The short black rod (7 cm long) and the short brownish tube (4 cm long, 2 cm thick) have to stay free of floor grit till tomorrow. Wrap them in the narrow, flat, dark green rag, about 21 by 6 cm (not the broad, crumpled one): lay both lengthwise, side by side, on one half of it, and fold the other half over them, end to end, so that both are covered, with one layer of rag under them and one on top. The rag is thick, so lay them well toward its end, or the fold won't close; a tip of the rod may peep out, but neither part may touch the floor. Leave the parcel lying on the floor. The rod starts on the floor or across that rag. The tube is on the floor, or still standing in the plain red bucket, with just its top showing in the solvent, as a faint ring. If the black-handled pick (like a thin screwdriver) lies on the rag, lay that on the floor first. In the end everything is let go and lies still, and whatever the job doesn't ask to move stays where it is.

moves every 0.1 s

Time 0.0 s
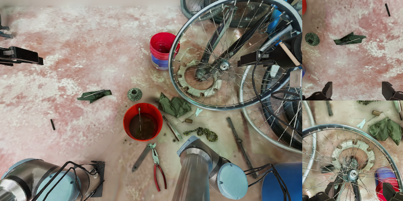C564 R586589334499588548400501497088 L403584326501586551400503496088

L501507502499496499460
L503514505498491498460
L506529510497482495460
L509542515495474493490
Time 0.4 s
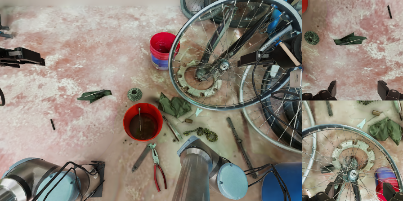C564 R586589334499588548400501497088 L404587327499587550401505488068

L512559521493463490460
L514571525492455488475
L516581528491449486489
L518587529490446486489
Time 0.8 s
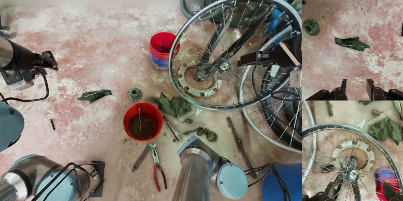C564 R586589334499588548400501497088 L407600332493590544409512460039

L519590530490444485500
L519592530489443485500
L519592530489442485500
L519593530489442485500
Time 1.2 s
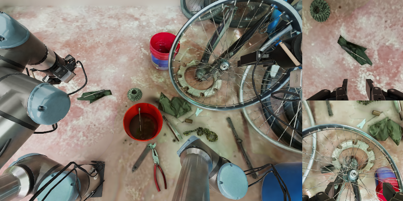C564 R586589334499588548400501497088 L412624341487595528444517419036

L519593530489441485500
L519593530489441485500
L519592529489442485500
L520591529489443485500
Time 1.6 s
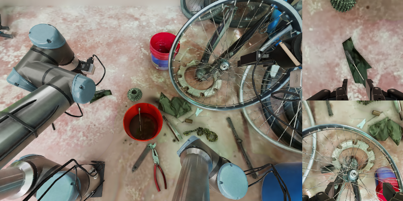C564 R586589334499588548400501497088 L416644347488598515485513402036

L518582528490448486500
L517575525491453487500
L513560520493462490500
L510547516495470492500
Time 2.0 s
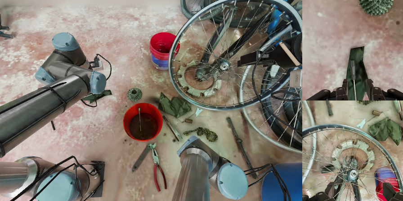C564 R586589334499588548400501497088 L420663353496600503528504404036

L507531511497480495500
L504518507498488497500
L503510504499494498500
L501504502499497499500
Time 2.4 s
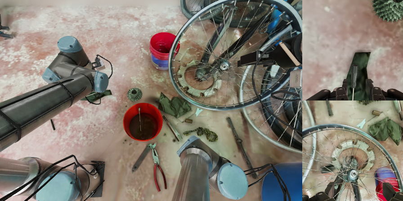C564 R586589334499588548400501497088 L422671355500600500544500410036

L501502502
hold
hold
hold
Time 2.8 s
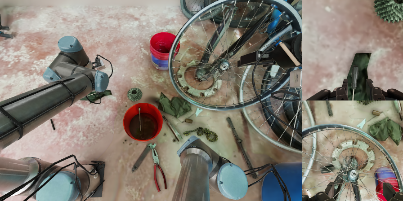C564 R586589334499588548400501497088 L422671356500600500545500411036

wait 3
L496504498500502500500
L491509497500503500500
L488519496500504500500
L486529494500505500500
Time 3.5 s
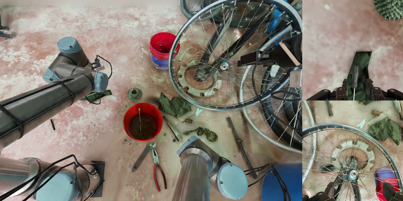C564 R586589334499588548400501497088 L421672356500600500543500410036

L489531495500504500500
L492530496
L495526498
L497523498
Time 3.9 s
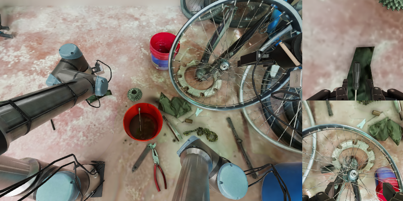C564 R586589334499588548400501497088 L418680355500600500540500409036

L499521499
L499519499
L500514499
L500510499
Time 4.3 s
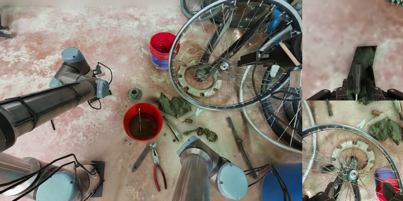C564 R586589334499588548400501497088 L418684355500600500540500408036

L500506499
L500503499
L500502499
hold
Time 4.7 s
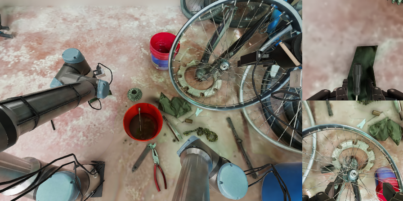C564 R586589334499588548400501497088 L418685355500600500540500408036

hold
hold
hold
hold
hold
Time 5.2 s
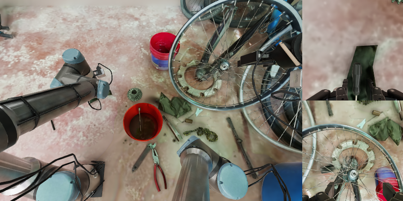C564 R586589334499588548400501497088 L418685355500600500540499408036

hold
hold
hold
hold
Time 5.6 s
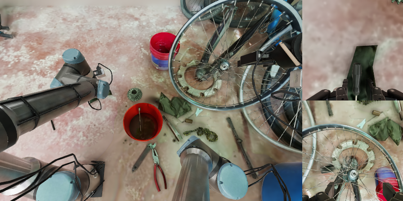C564 R586589334499588548400501497088 L418685355500600500540499408036

hold
hold
hold
hold
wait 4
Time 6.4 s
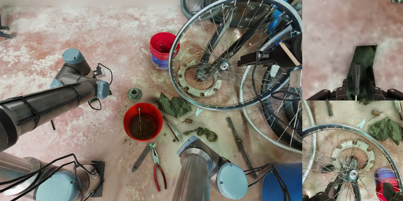C564 R586589334499588548400501497088 L418685354500600499540499408036

L500500500500500500464
L500500500500500500464
L500500500500500500464
hold
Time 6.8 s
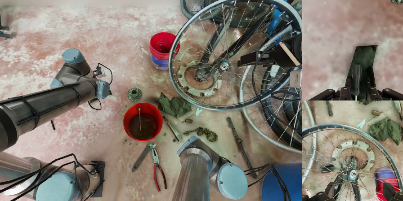C564 R586589334499588548400501497088 L418685354500600500540499408020

L500500500500500500476
L500500500500500500484
L500500500500500500484
L500500500500500500484
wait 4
L500492500
L500484500
L498470492500504500490
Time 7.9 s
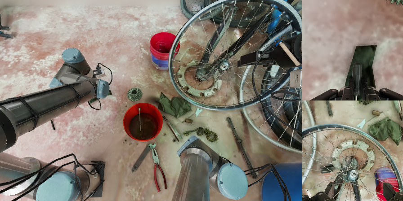C564 R586589334499588548400501497088 L418684354500600499540499408016

L495459484501508500490
L489464460501520500490
L483473438501531500490
L478487421500540500490
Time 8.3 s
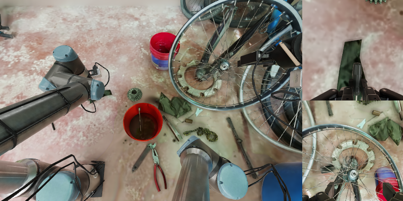C564 R586589334499588548400501497088 L416675347500600500527500404016

L475498411500545500490
L479517426500537500490
L484533444500528500490
L490538465500517500490
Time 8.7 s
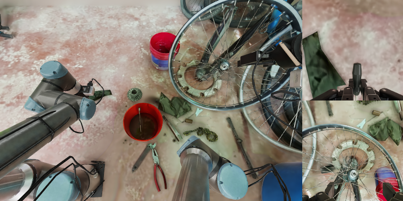C564 R586589334499588548400501497088 L411678329500600500495500400016

L494537480500510500490
L497532489500505500490
L498527494
L499519497
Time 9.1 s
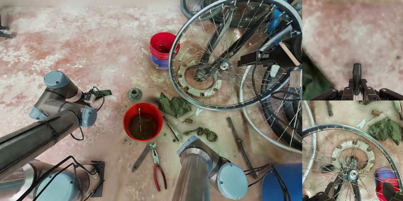C564 R586589334499588548400501497088 L410685326500600500489500401016

L499512498
L499507499
L499504499
L500503499
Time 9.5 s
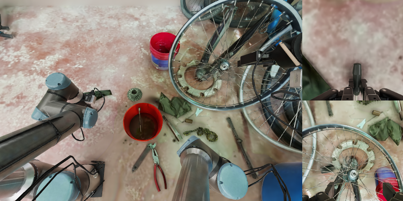C564 R586589334499588548400501497088 L410688325500600500489500401016

L500502499
hold
hold
hold
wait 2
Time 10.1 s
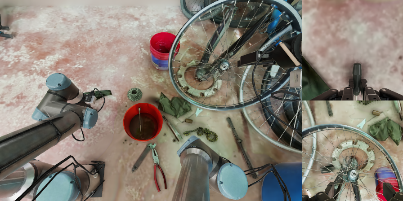C564 R586589334499588548400501497088 L410688325500600500489500401016

L500500500500500500539
L500499500500500500539
L500499500500500500539
L500499500500500500539
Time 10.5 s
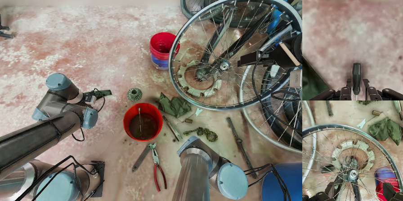C564 R586589334499588548400501497088 L410688325500600500489500401031

L500499500500500500531
L500499500500500500516
hold
hold
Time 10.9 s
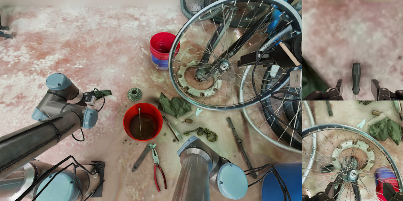C564 R586589334499588548400501497088 L410688325500600500489500401055

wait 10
L500492500
L500483500
L495466498500502500500
L490451496500505500500
L467453484500517500500
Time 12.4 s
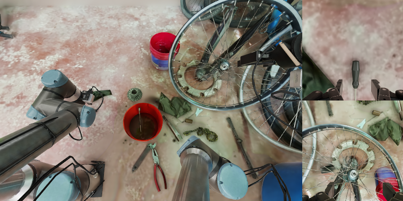C564 R586589334499588548400501497088 L409681325500600500487500401055

L444460474500528500500
L425473464500538500500
L412483458500545500500
L406490454500549500500
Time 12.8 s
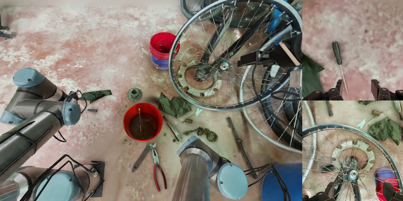C564 R586589334499588548400501497088 L393673318500600500460500408055

L403495452500550500500
L409497454500547500500
L416498457500543500500
L433498466500535500500
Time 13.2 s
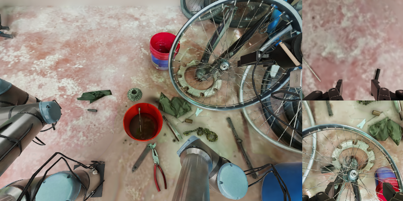C564 R586589334499588548400501497088 L371672307500600500428500431055

L448499473500527500500
L466500482500518500500
L479500489500511500500
L489500494500506500500
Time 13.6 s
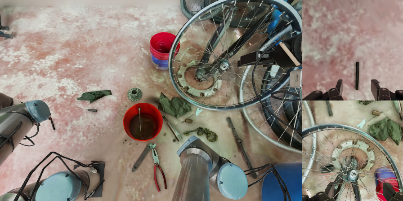C564 R586589334499588548400501497088 L361672302500600500416500445055

L495500497
L497500499
hold
hold
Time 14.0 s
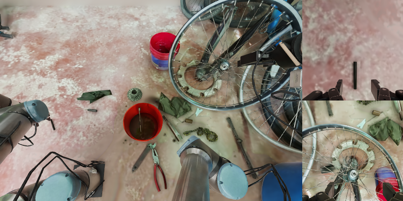C564 R586589334499588548400501497088 L360672302500600500415500447055

hold
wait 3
L501506500
L500513501
L500525501
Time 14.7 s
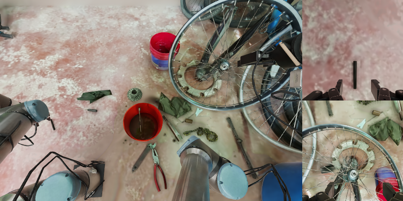C564 R586589334499588548400501497088 L359673302500600500415500447055

L499536501
L499539501
L499538501
L500533500
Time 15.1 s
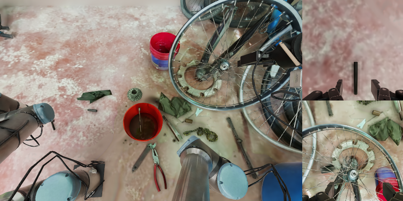C564 R586589334499588548400501497088 L359682303500600500415500447055

L500528500
L500523499
L500520499
L500515499
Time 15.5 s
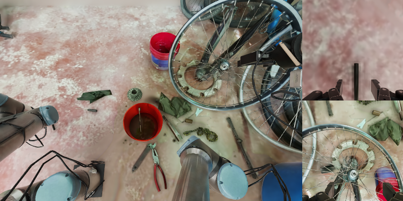C564 R586589334499588548400501497088 L359687303500600500415500447055

L500510498
L501506498
L501503498
L501502499
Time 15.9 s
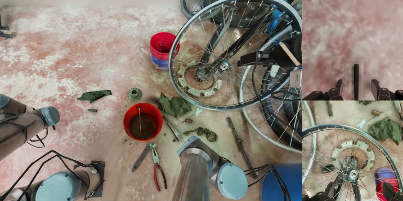C564 R586589334499588548400501497088 L359689303500600500415500447055

hold
hold
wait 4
R500500500500500500467 L500500500500500500460
R500500500500500500467 L500500500500500500460
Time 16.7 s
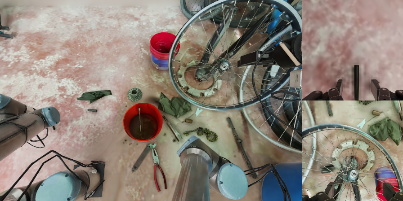C564 R586589334499588548400501497088 L359690303500600500415500447055

R500500500500500500467 L499500500500500500460
hold
R500500500500500500481 L499500500500500500460
R500500500500500500495 L500500500500500500472
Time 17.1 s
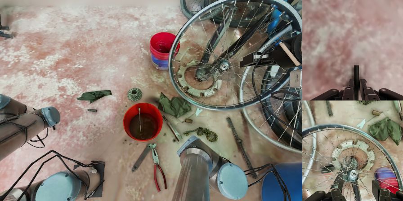C564 R586589334499588548400501497054 L359690303500600500415500447014

L500499500500500500485
L500499500500500500485
L500499500500500500491
L500499500500500501491
L500499501500500501491
hold
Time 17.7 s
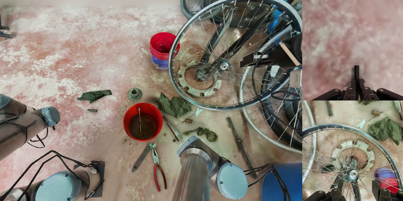C564 R586589334499588548400501497055 L359689303500600500415500447009

hold
hold
hold
R497507497498501500500 L500494499
R494514494496502500500 L500486499
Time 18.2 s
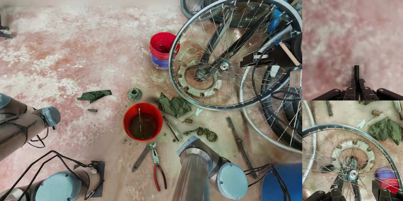C564 R586589334499588548400501497055 L359689303499600500415499447009

R487531488492504501500 L503472503500497499491
R481545483489506501500 L507458508500494499491
R474562476485508502500 L521459525500480500491
R468575470481509502500 L535464540500468500491
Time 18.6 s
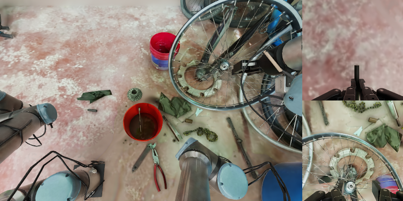C564 R582599330500592540400500501055 L361681305500600500419499441009

R464585466479510502500 L547474553500456500491
R461590464477511502500 L555483561500449500491
R461594463477511502500 L560488566500445500491
R460595462476512502500 L562492568500443500491
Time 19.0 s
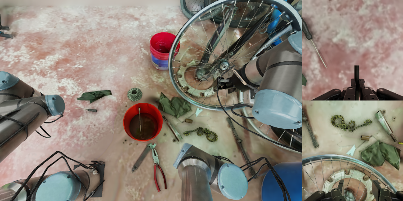C564 R573620322501597522401498510055 L373676319500600500448499414009

R463597464478511502500 L563494569500443500491
R465599466480510501500 L563495568500443500491
R470601470484508501500 L557496562500448500491
R474602474488506501500 L552496556500453500491
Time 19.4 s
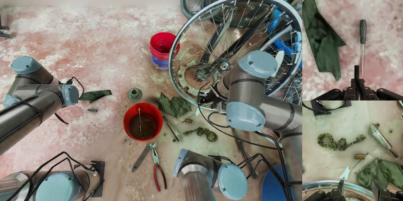C564 R565644314500600506402499519055 L388675335500600500493500400009

R480595480492504500500 L541497544500463500491
R485588484496502500500 L532498535500471500491
R489571488 L521499523500481500491
R492555491 L512500514500489500491
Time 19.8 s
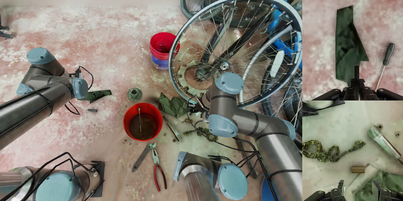C564 R561665310500600501402500521055 L396674344500600500519500402009

R495536494 L506500507500494500491
R497522496 L503500504
R499512498 L501500502
R499506499
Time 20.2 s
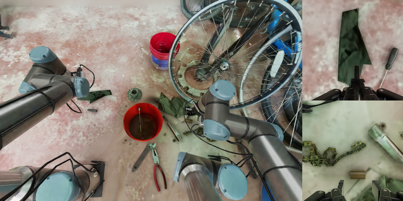C564 R560671309500600501402500521055 L398674345500600500523500403009

R500503499
hold
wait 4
R499508501 L499507500
R499516501 L499513500
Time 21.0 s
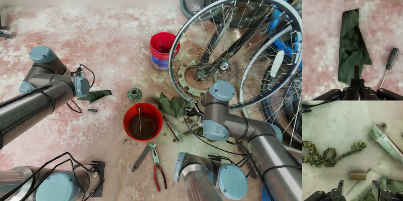C564 R560673309500600501402500521055 L398674345500600500523500403009

R498527501 L498521501
R497535501499499500500 L498528500
R498536501 L498528500
R498534501 L499526500
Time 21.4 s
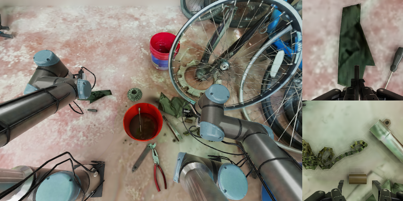C564 R559680309500600500402500521055 L397680345500600500523500403009

R499530500 L499523500
R499527500 L500520500
R499519500 L500515499
R500513500 L500510499
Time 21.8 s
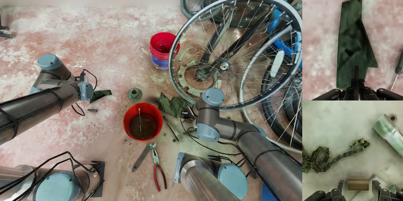C564 R559686309500600500402500520055 L397685346500600500523500403009

R500507500 L500506499
R500503500 L500503499
L500502499
hold
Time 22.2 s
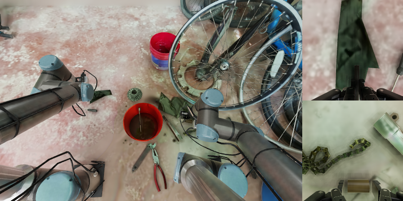C564 R559688309500600500402500520055 L397686346500600500523500403009

hold
hold
hold
hold
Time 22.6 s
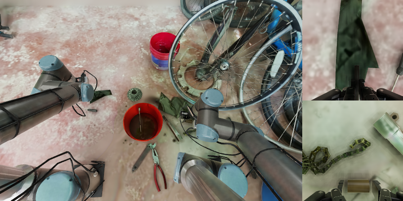C564 R559688309500600500402500520055 L397686345500600500523500403009

hold
hold
hold
hold
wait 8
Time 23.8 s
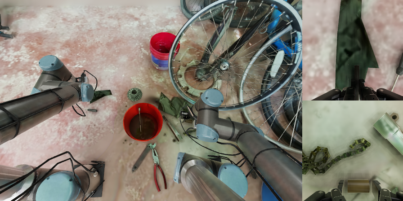C564 R559688309500600500402500520055 L397686345500600500523500403009

hold
hold
hold
hold
